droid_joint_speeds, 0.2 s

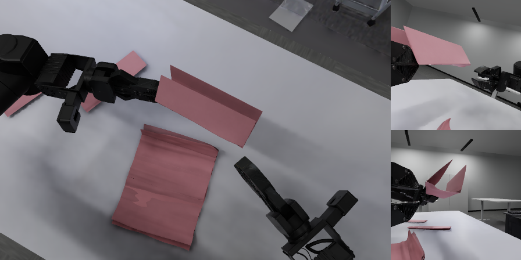R joints -8 -76 49 -110 -131 23 36, 341 -128 169, 39 92 -4, -4 -3 -100, 21. L joints -12 37 -18 -75 -36 -68 -9, 402 90 170, 30 -95 -2, -33 -9 -94, 1. Camera 270 -54 748, 15 8 -98, 47 -88 0

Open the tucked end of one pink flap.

[-0.33, 0.32, -0.01, 0.46, 0.18, 0.59, 0.04, 0.81, -0.15, -0.11, 0.41, 0.16, -1.33, -0.55, 0.97, 1.00]
